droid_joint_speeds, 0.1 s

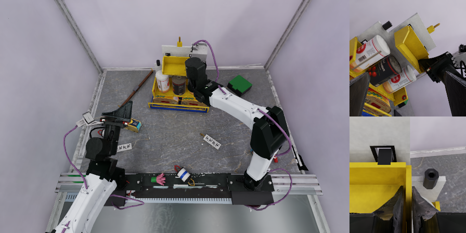R joints 39 105 87 6 44 9, 484 -61 286, 98 -11 -16, -11 -99 0, 5. L joints -15 19 12 24 -9 -57, 254 234 298, 96 -10 28, -29 -47 83, 81. Camera -108 16 857, 49 3 -87, 1 -100 -3

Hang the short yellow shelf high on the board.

[0.05, 0.10, 0.08, 0.07, 0.04, -0.01, 1.00, 0.00, 0.00, 0.00, 0.00, 0.00, 0.00, 0.05]
